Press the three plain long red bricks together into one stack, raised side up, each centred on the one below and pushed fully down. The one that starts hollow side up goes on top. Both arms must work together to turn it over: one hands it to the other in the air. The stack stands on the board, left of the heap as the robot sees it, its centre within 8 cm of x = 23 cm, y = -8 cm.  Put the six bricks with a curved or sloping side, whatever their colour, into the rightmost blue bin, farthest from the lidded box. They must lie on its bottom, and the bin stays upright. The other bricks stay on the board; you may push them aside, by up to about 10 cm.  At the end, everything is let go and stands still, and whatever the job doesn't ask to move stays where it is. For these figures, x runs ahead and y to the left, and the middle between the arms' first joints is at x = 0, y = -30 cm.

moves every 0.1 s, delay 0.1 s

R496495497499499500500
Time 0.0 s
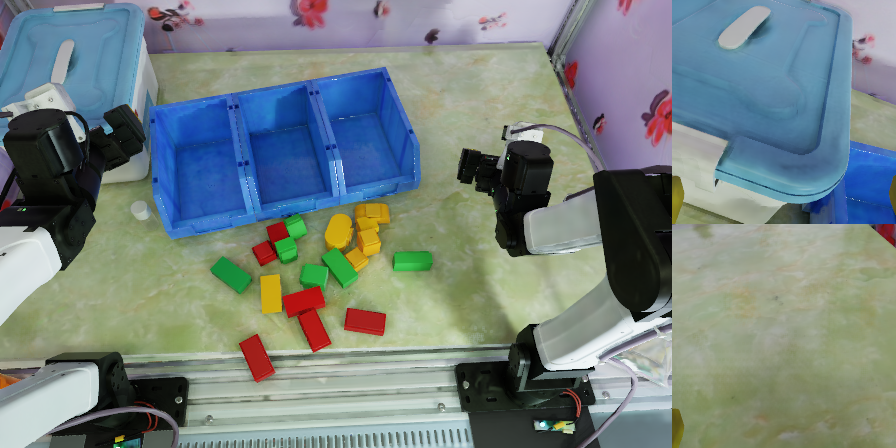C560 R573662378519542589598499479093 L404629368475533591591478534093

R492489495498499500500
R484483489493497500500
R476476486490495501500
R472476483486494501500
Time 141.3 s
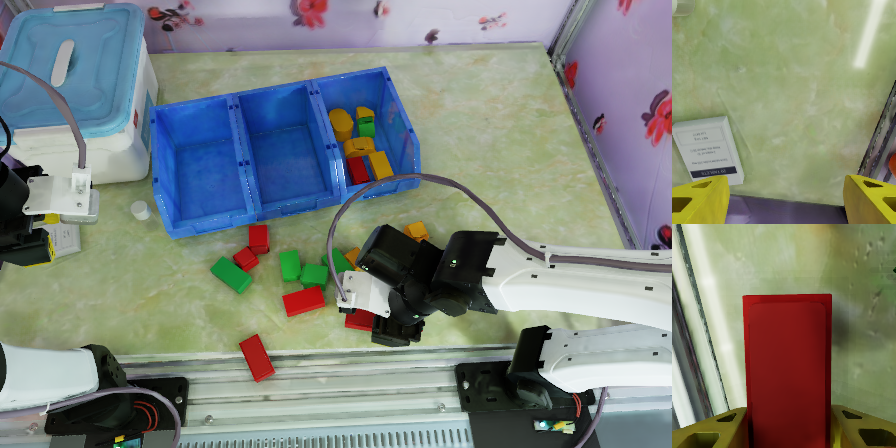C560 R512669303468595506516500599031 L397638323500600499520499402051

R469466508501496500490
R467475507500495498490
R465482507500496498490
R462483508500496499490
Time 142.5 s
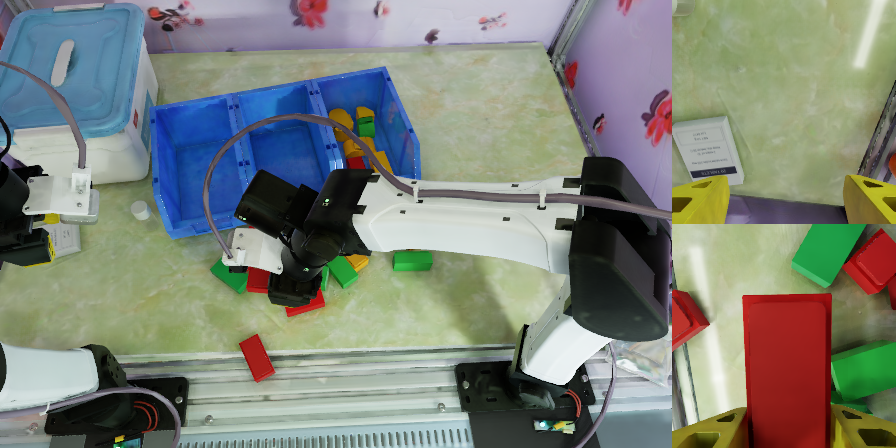C560 R475657313465593505508498600031 L397638323500600499520499402051

R459498507500494498490
R460500506499494498490
R460502505499494498490
R460503504498494497490
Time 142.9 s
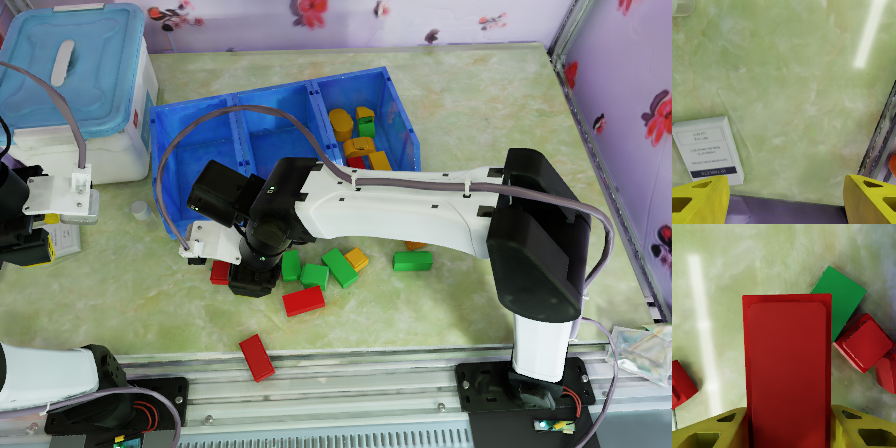C560 R459658318464593504504497600031 L397638323500600499520499402051

R461505502498493497490
R462507502497493496490
R466510500497493496490
R470512498496494496490
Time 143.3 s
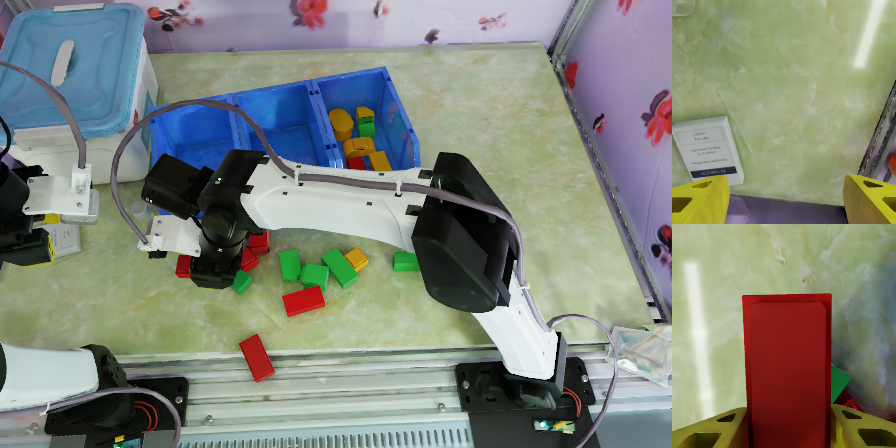C560 R445660322465594504500496600031 L397638323500600499520499402051

R482510494496494496490
R486509492495495496490
R488508491496495496490
R486508492496496498490
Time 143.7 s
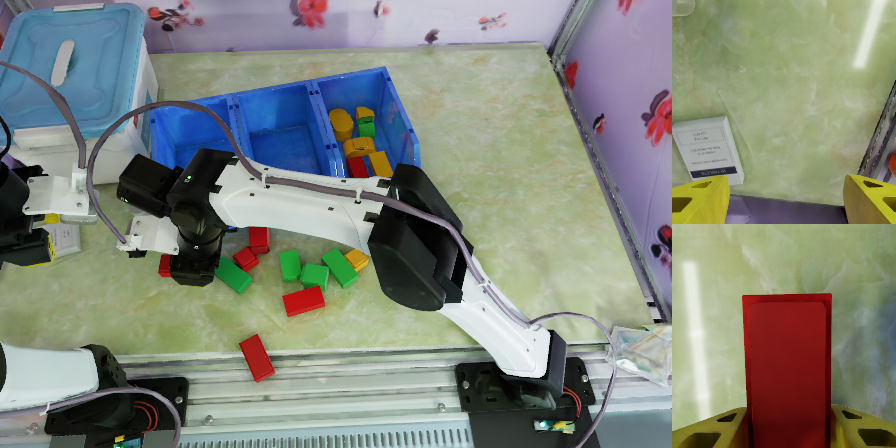C560 R438663324466594503498497600031 L397638323500600499520499402051

R490511491496496497490
R493511490496496497490
R493509491496496498490
R494508491496496498490
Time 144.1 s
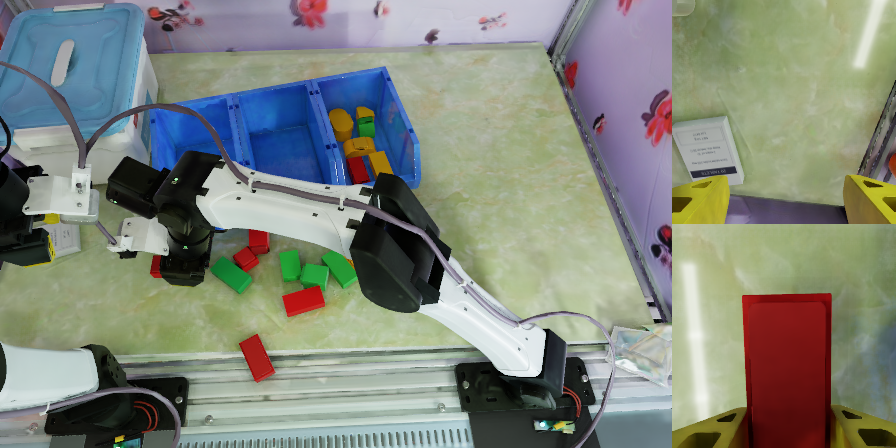C560 R435666324467595502498497600031 L397638323500600499520499402051

R494508490496496499490
R495510490497497499490
R496510490497497499490
R496509490497497499490
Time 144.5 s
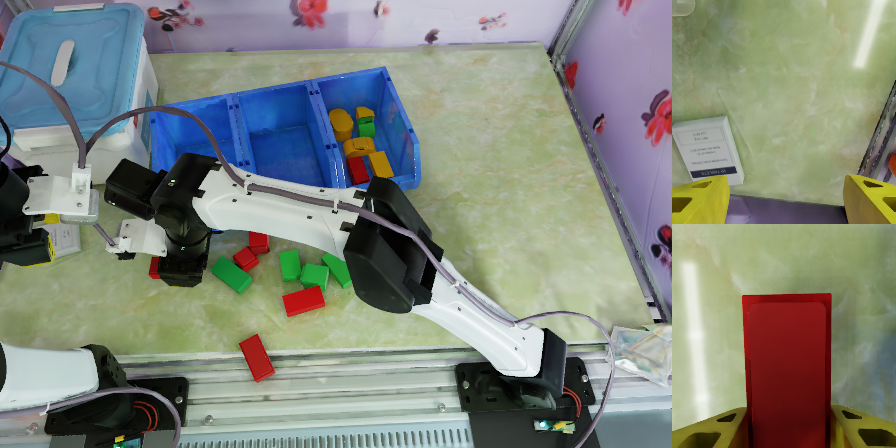C560 R434667324468595502497497600031 L397638323500600499520499402051

R497508490497497499490
R497508491497497499490
R497506491497497499490
R497506491497497499490
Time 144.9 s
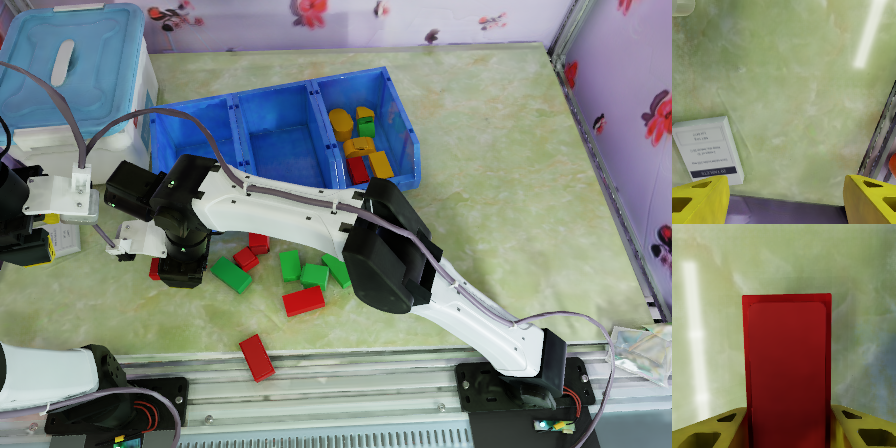C560 R434668324468595501497498600031 L397638323500600499520499402051

R497504492497497500490
R498500494498498500490
R499497497
R500497499
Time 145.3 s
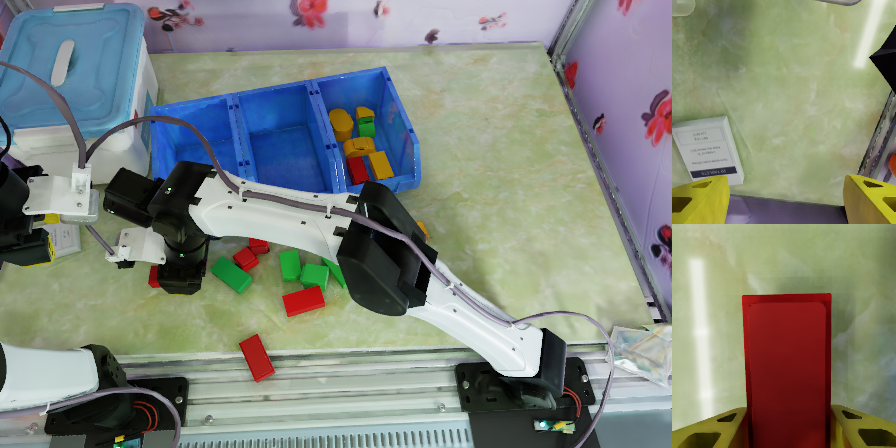C560 R433669322468595498495500600031 L397638323500600499520499402051

hold
R502502500
R502501500
hold
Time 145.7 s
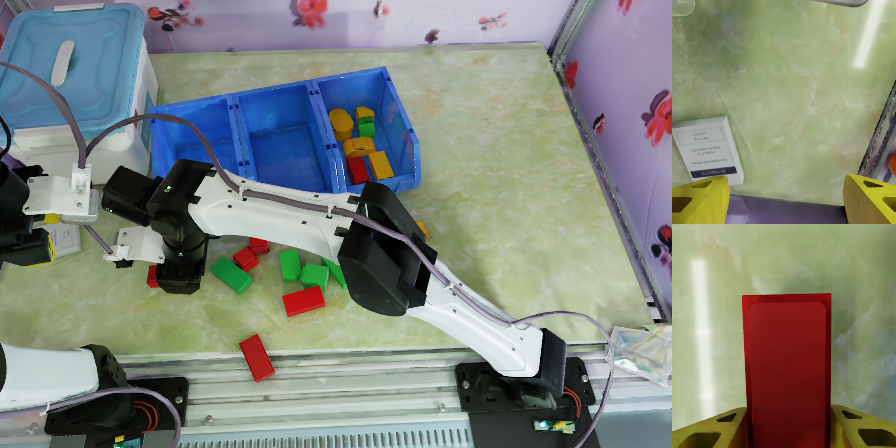C560 R433669322468595498495500600031 L397638323500600499520499402051

hold
R501507502
R502513503
R502517503
R501520503
R497515504
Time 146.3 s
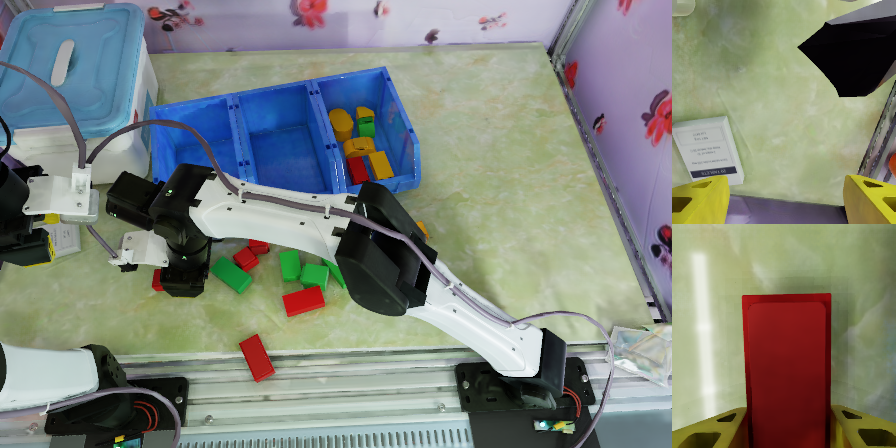C560 R435673321471596497494501600031 L397638323500600499520499402051

R495511505501501503490
R495507506501501503490
R496505505501501503490
R497505505
